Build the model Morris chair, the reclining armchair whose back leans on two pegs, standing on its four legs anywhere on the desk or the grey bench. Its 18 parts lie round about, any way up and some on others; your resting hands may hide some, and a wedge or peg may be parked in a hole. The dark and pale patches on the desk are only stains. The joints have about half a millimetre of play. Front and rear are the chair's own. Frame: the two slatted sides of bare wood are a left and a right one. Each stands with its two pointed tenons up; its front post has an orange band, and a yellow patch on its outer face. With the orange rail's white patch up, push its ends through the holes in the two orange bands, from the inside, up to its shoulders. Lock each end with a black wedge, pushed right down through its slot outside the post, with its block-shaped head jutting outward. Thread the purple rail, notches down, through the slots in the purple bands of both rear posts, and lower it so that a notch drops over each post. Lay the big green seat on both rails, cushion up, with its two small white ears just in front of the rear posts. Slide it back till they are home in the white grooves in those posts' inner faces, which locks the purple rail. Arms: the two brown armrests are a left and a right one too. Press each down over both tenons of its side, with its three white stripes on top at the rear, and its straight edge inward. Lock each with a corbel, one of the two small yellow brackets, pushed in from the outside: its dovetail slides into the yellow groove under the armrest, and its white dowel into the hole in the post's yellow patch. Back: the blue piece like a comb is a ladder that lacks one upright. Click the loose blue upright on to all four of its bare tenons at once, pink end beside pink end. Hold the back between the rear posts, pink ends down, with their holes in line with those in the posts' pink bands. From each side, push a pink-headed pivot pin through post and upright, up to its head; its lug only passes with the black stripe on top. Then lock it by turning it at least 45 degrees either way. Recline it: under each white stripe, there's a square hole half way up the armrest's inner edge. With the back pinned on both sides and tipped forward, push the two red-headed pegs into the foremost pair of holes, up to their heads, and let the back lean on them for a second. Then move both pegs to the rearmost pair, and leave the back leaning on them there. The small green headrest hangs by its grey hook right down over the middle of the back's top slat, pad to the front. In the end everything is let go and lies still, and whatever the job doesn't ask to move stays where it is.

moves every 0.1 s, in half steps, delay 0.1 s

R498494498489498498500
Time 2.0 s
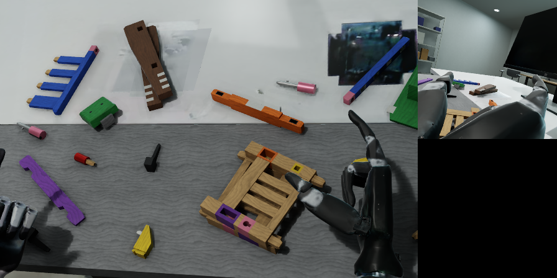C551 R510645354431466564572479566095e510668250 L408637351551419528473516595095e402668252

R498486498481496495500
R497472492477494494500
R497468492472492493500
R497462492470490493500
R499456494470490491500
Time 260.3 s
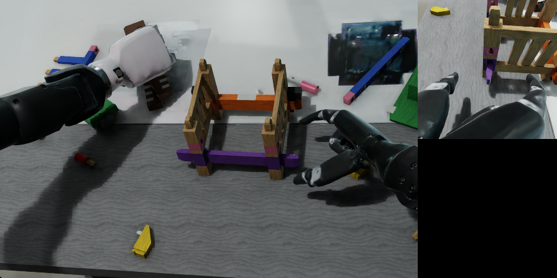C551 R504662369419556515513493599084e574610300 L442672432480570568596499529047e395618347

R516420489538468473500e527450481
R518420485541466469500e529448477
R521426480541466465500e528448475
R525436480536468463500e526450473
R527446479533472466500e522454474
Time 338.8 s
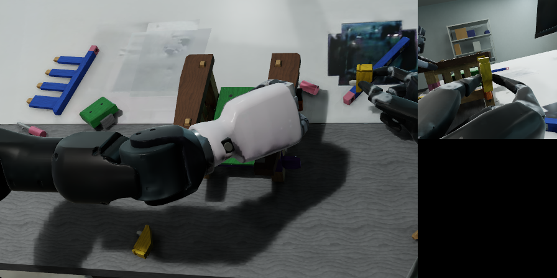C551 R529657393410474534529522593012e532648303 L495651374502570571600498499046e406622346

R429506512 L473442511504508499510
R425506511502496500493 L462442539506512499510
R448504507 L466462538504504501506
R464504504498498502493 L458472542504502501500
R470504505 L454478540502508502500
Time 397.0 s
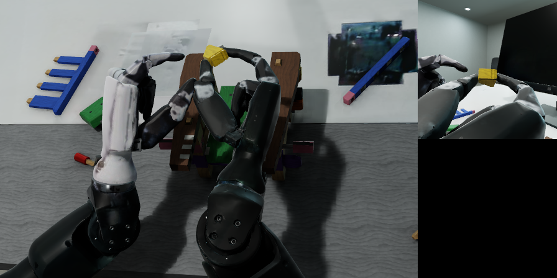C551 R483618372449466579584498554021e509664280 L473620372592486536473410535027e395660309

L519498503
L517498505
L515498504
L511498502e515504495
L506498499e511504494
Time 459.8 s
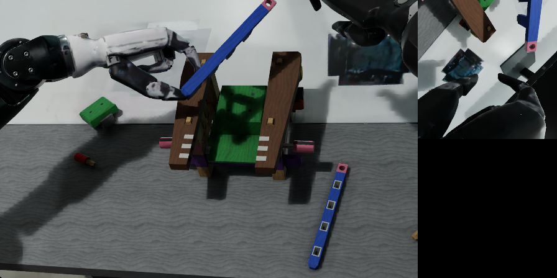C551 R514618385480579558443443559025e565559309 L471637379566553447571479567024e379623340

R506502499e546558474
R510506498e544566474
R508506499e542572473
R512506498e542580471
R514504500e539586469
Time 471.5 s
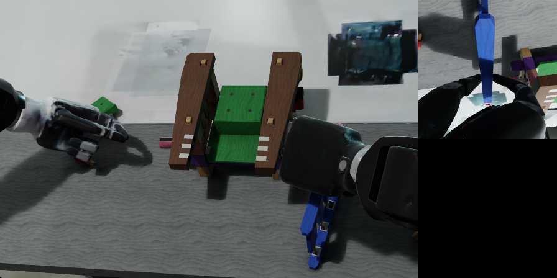C551 R507654348516588545407497538013e577617289 L441661380591520465511570570004e364598341

R505508505 Le510476510
R505512503 Le514470512
R502512502
R502508500 L502496502
Re501490504
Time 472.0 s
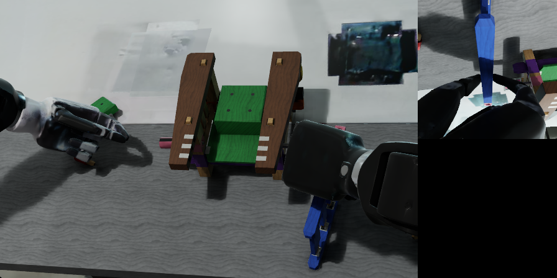C551 R508656349517587546407498538013e578616289 L441661380591520465511570570004e366595342

Re501490506
hold
R503496504
R503496504
R503498504
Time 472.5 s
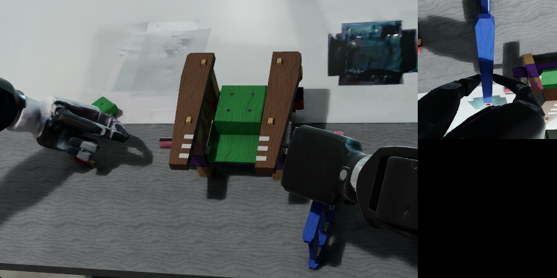C551 R507657348516588545407498537013e578616289 L441660380591520465511570570004e366594342

hold
hold
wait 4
R500500502502502500491
R501502504
R500504502502502500491
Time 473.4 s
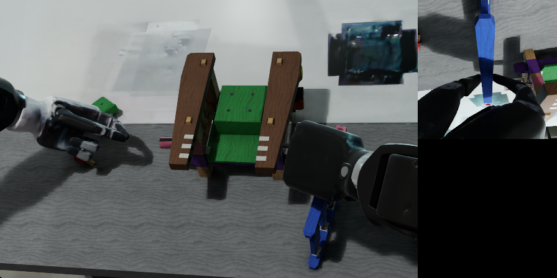C551 R508657349517587547408497539013e578615289 L441660380592520465511570570004e366594342

hold
hold
R500504498
R500504498
hold
hold
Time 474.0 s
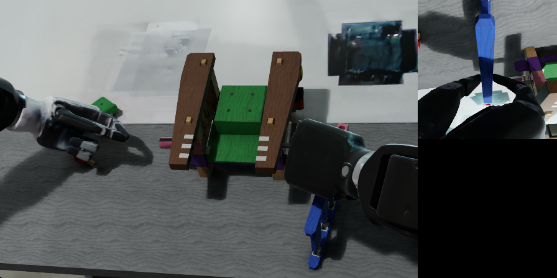C551 R508656350518586548408497539013e578616289 L441660380592520465511570570004e366594342

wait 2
R498500498
hold
R498502498
R498502498498498500491
R498506498
R500508498
R497512496
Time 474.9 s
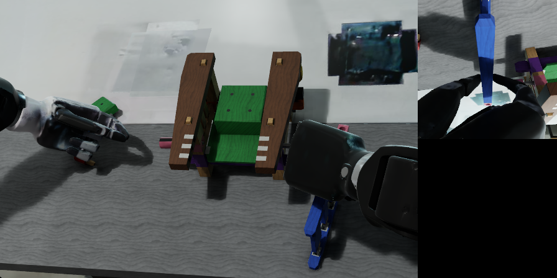C551 R508657350518586547408497540013e577616289 L441660380592520465511570570004e366594342

R497516496
R497512496
R499516496
R499522496
R499522494
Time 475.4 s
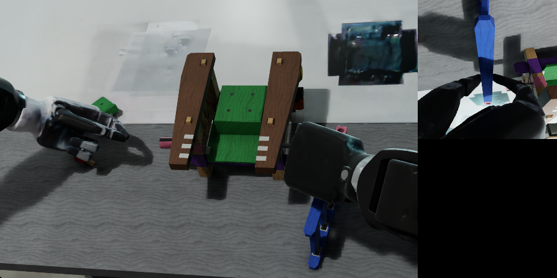C551 R508658350517586549408496539013e577617289 L441660380592520465511570570004e366594342

R500500500500500500491
R500500500
hold
hold
R500508498
R500512498
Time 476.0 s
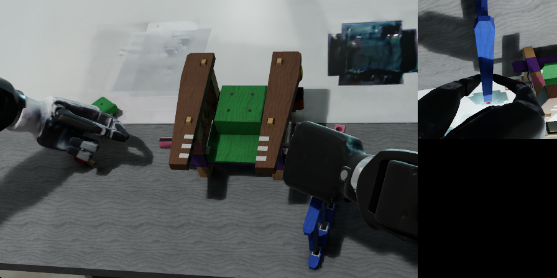C551 R508658351517585550408495539013e577617289 L441660380592520465511570570004e366594342

R500510498
R502510498
R504510497
R503510495
R505510495
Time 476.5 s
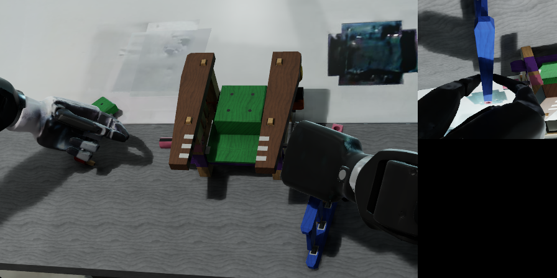C551 R507658351516585550408495538013e577618289 L441660380592520465511570570004e366594342

R506510497
R506510497
R505510495
R505510495
R505510495
R507502495
R509492492499502496491
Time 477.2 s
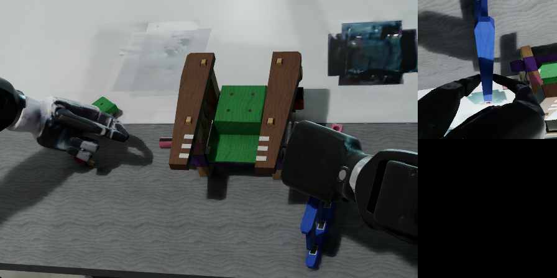C551 R507658351516585550408494538013e577618289 L441660380592520465511570570003e366594342

R510496488499502494491
R508498486499502496491
R507498491
R505500493
R504498497
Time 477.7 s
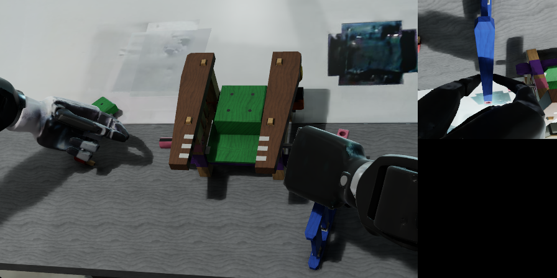C551 R509658349519585549408498540013e577618288 L441660380592520465511570570003e366594342

R502496498
R500494498
R500496500
hold
hold
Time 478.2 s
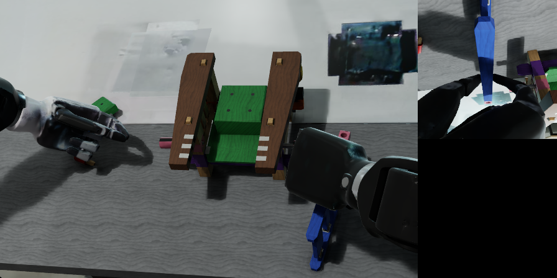C551 R509658348519585549408498540013e578618288 L441660380592520465511570570003e366594342

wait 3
R500500500502500500491
R500502498
R500504498504500499491
R498506498
R495508497
R496508499
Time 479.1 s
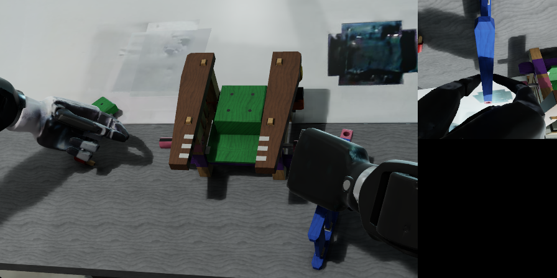C551 R509659349520584550409498541013e578618287 L441660380592520465511570570003e366594342

R498506500
R496506499
R496508499
R495508497
R497508496
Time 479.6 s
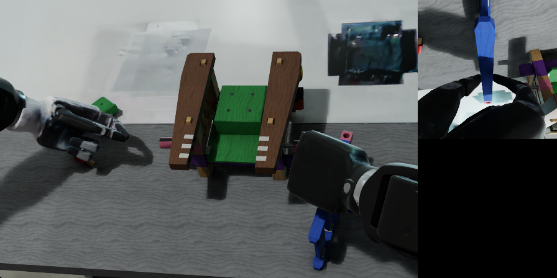C551 R509659349520584551409497541013e578618287 L441660380592520465511570570003e366594342

R498508498
R498506498
R496504499
R496504499
R496504499
hold
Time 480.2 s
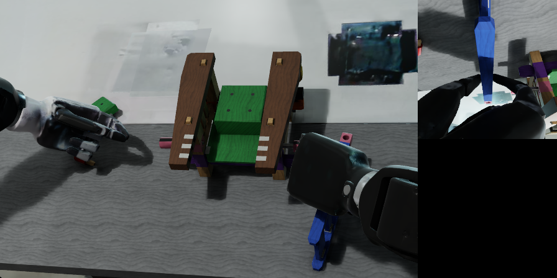C551 R509660348520584551409497540013e578619286 L441660380592520465511570570003e366594342

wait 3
R502502498
R506504497
R506506497
R505506495
R505508493
R507510493
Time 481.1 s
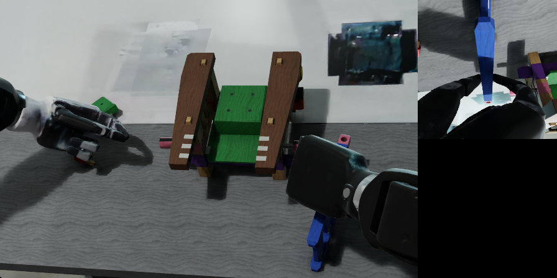C551 R509661348519584551408496540014e578620286 L441660380592520465511570570003e366594342

R505508493
R505508493
R505508493
R503508493
R503508493
R503508495
R503506495
R503506495
R505510495
R507514493
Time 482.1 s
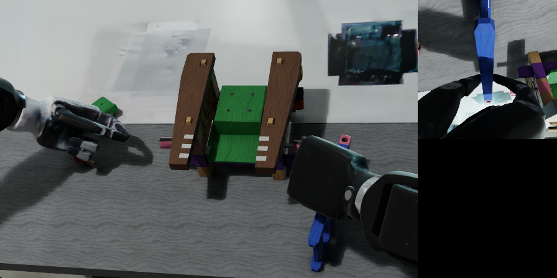C551 R509661348519583552408495540014e578620285 L441660380592520465511570570003e366594342

R507514493
R505512493
R505512493
R505512493
R505512493
R505512493
R505512493
R505512493
R500500498
R495486505
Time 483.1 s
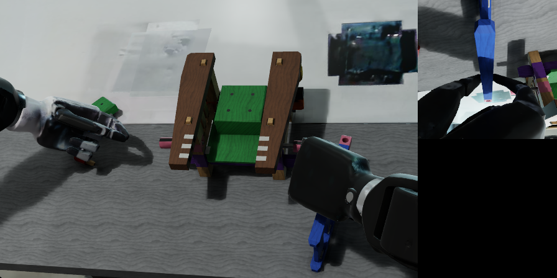C551 R509661348519583553408495540014e578620285 L441660380592520465511570570003e366594342

R497480505
R499474506
R499468506
R497462509
R498460511
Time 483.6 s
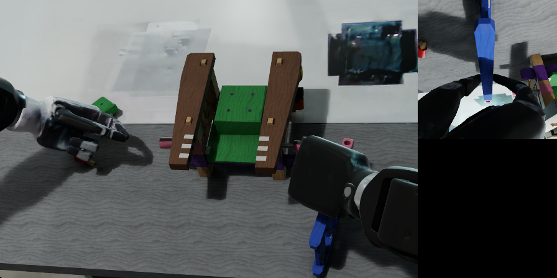C551 R509660347520585549409499541014e578618286 L441660380592520465511570570003e366594342

R498456511506500501491
R500466510506500501491
R498478511
R498484511
R497484509
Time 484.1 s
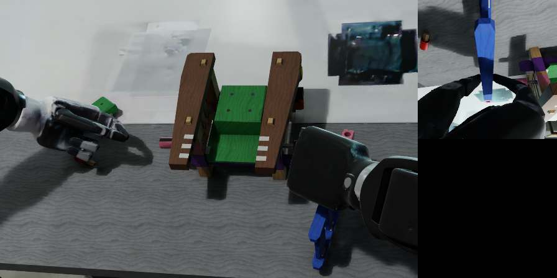C551 R510656347521585549409499541014e579616287 L441660380592520465511570570003e366594342

R497486509
R497486509
R499488506
R499492504
hold
hold
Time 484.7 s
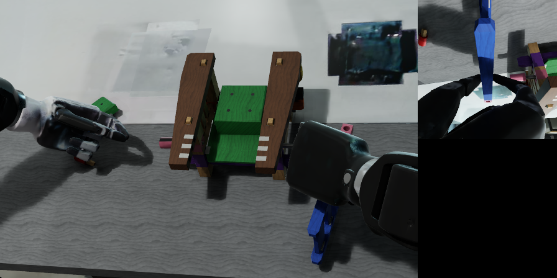C551 R509654348520584551409498540014e579615288 L441660380592520465511570570003e366594342

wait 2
R503476508495500507491
R507450515491502516491
R513422530493506519491
R516414534492510524491
R514414534490512526491
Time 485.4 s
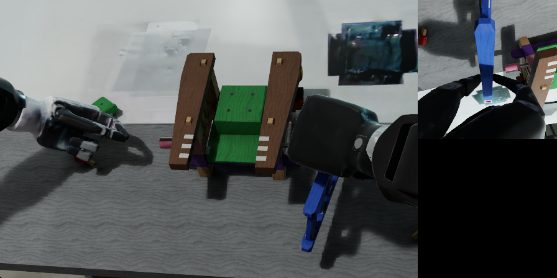C551 R509644350509590542411489543014e581609289 L441660380592520465511570570003e366594342

R514422534490514526491
R509432531491516528491
R507438527491516528491
R504446524489516528491
R502452524489516528491
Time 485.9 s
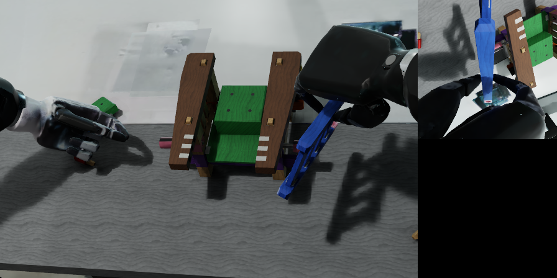C551 R510628356489595530422473556014e582601289 L441660380592520465511570570003e366594342

R500458522489516528491
R498462523487516529491
R495468521485516529491
R493472519485516529491
R491478518485516529491
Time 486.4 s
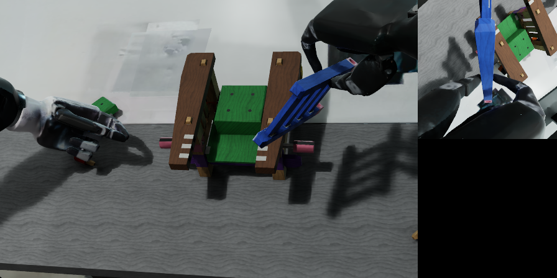C551 R511618360469593520440464571014e582600291 L441660380592520465511570570003e366594342

R489482518485516529491
R487486516483516529491
R487488516480514528491
R485492517480514528491
R485494517480516528491
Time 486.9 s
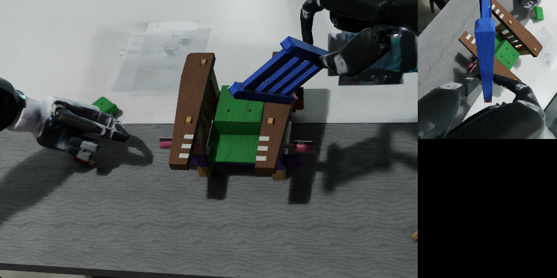C551 R508612365449585512460464584014e580603293 L441660380592520465511570570003e366594342

R480498516480516526491
R480502516478516526491
R476506514478516526491
R476508514478516524491e514410508
R493510517478518512491
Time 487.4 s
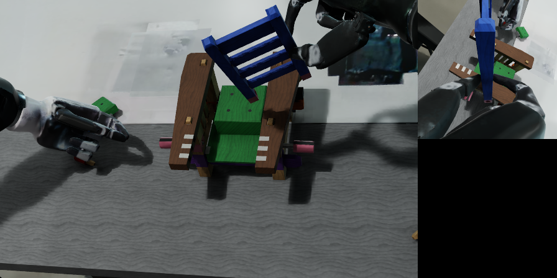C551 R502613368429570504481475595014e578602297 L441660380592520465511570570003e366594342

R492496522482518511491
R481502521480518512491e486430527
R475510519478518512491
R473510519477516510491
R469514520475516510491
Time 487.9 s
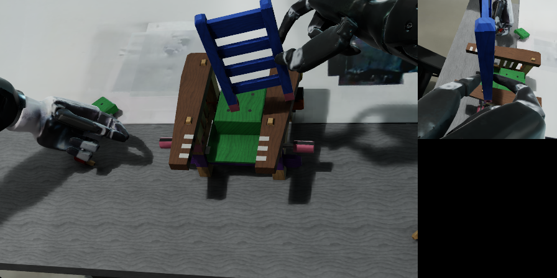C551 R499616372420560503501497600014e577586302 L441660380592520465511570570003e366594342

R467516518479516508491
R470514515482512503491
R475510510488508502491
R482508511492506501491
R485510509492506501490e479474520
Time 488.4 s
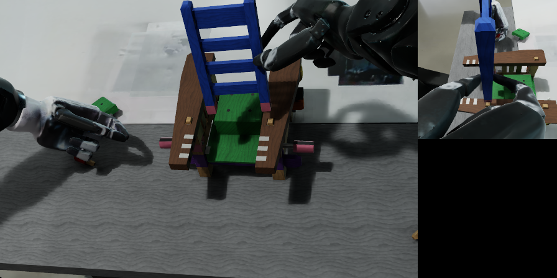C551 R494620375417555503513514598014e571579309 L441660380592520465511570570003e366594342

R487512508490506500490e477470518
R487504506
R487500508498504500490
R487506506494506501490
R489508506494504501490e478470514
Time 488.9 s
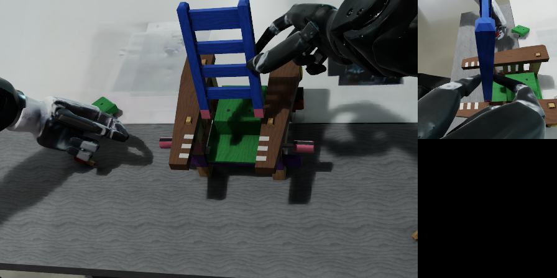C551 R492623376417555503518522596014e567575312 L441660380592520465511570570003e366594342

R492504503e482470511
R497496505
R497494505
R496498503
hold
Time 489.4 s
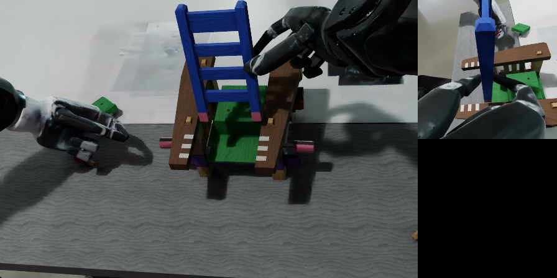C551 R491624377417556503519524595014e565572313 L441660380592520465511570570003e366594342

hold
hold
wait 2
R500504498
R497506496
R497510496500500502490
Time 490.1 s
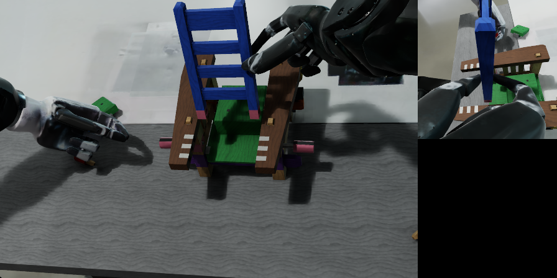C551 R490623377417555504519523595014e565571314 L441660380592520465511570570003e366594342

R497510496e489480504
R499512496e489478504
hold
R496494501
hold
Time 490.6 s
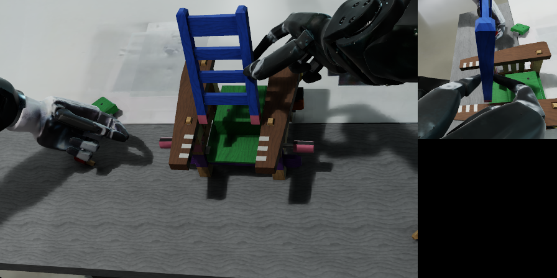C551 R491626377416555504520524595014e563570314 L441660380592520465511570570003e366594342

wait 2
R498500498
R495500497
R496502499500500502490
R496502499e487480504
R500508500e485478507
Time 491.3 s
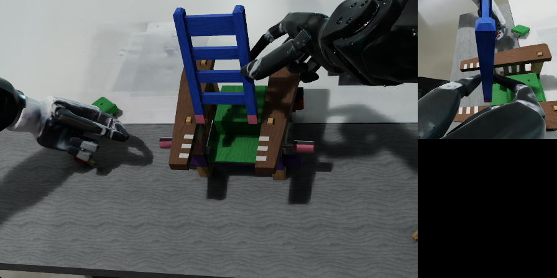C551 R490625377416554504519523595014e563569314 L441660380592520465511570570003e366594342

R502512502
R500508502
R500510500
R502516502
R502516502e491498506
